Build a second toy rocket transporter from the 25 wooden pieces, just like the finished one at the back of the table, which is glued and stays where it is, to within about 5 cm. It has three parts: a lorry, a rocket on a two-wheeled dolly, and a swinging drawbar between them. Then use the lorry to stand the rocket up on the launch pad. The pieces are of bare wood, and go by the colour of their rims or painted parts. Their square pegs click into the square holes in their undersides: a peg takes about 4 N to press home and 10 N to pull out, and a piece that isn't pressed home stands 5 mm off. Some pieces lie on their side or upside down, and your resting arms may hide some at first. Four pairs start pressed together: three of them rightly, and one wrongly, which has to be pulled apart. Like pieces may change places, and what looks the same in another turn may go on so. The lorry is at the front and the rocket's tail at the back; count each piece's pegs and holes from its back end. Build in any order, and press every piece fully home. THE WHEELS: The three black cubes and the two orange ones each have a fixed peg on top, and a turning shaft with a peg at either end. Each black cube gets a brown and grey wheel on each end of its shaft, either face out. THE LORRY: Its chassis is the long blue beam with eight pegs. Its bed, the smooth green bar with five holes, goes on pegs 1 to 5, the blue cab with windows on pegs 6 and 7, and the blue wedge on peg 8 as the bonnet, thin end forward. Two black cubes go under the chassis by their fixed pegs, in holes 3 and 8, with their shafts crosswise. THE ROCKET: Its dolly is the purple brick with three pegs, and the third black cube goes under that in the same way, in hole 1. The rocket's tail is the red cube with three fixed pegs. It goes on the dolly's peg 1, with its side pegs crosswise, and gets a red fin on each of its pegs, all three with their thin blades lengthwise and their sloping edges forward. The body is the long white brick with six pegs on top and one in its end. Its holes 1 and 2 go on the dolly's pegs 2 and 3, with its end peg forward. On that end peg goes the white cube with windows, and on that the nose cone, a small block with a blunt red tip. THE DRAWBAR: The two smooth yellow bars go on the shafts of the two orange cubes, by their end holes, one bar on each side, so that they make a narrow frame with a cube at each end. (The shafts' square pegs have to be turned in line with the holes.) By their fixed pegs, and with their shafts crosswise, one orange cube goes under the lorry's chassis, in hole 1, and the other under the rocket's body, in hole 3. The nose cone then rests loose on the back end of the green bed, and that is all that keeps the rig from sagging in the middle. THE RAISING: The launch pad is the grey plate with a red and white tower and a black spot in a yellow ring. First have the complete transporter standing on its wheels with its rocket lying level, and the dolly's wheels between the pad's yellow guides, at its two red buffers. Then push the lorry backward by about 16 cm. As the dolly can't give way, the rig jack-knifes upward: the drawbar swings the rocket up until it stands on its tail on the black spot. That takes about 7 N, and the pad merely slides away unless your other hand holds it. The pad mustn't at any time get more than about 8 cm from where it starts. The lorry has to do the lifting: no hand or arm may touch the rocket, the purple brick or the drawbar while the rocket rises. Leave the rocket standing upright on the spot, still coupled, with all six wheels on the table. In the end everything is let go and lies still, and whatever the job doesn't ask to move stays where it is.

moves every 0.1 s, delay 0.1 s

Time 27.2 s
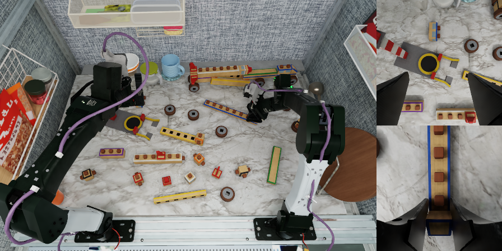C558 R561710393435570530543501590032 L446650378498553585600500502085

R491452472491512492490
R489449463490518489490
R490452457490522488490
R498467468493519491490
R504477468493521491490
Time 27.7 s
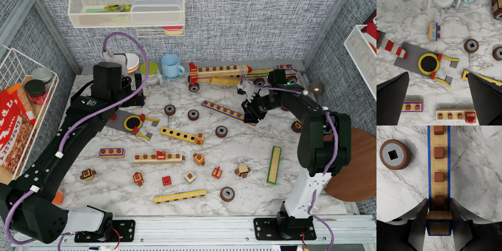C558 R555697381447580530556506583032 L446650378498553585600500502085

R506482468494524491490
R506483460495527490490
R502477460498528490490
R505476464502530491490
R509480467503532491490
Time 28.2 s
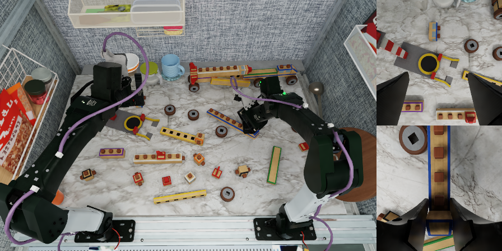C558 R554695367463587532574506567032 L446650378498553585600500502085

R513486469505533492490
R513487473507534493490
R515488476510534494490
R517489478512534495490
R518492481514534497490
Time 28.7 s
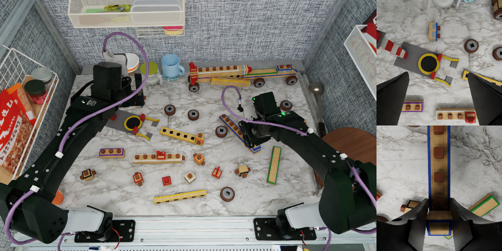C558 R555694351483589541591499540032 L446650378498553585600500502085

R519493484516534498490
R519495488518533499490
R519497491520532500490
R519499494521531502490
R520500497522531503490
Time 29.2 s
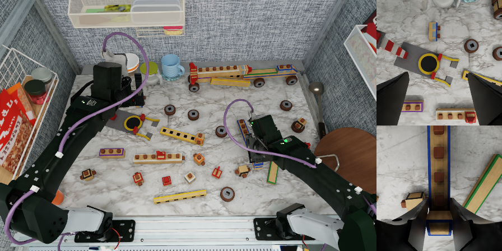C558 R560698339500585553599494509032 L446650378498553585600500502085

R519500502522528503490
R517499505521525503490
R513495510518519502490
R510494513515515502490
R507494515513511501490
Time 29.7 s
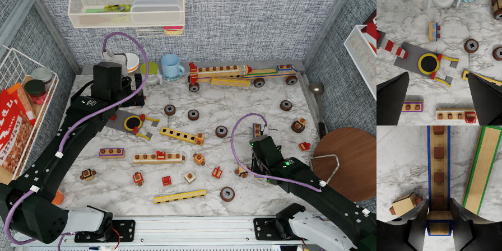C558 R564703334512578562599497484032 L446650378498553585600500502085

R507496514512509500490
R506496512511507499490
R506495512510506499490
R505495513509505499490
R505496513509505499490
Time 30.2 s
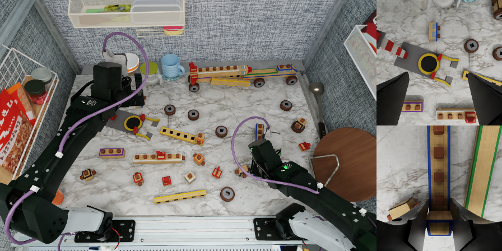C558 R564706335514575564598500479032 L446650378498553585600500502085

R506496512508504499490
R506494511507504498490
R506493510506504498490
R507492509506504498490
R507492509506504498490
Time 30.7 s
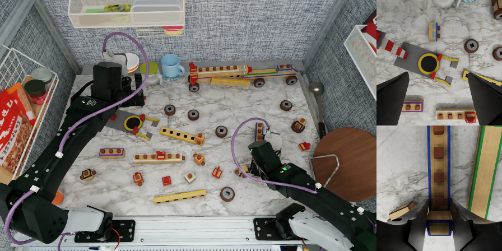C558 R564707336514574566598501479032 L446650378498553585600500502085

R507492508506504498490
R507492508506504498490
R507492508505504498490
R507492508505504498490
R507492508505504498490
R507492508505504498490
R507491508505504498490
R507491508505504498490
R506492508505504498490
R505495507505504498490
R505498506505504498490
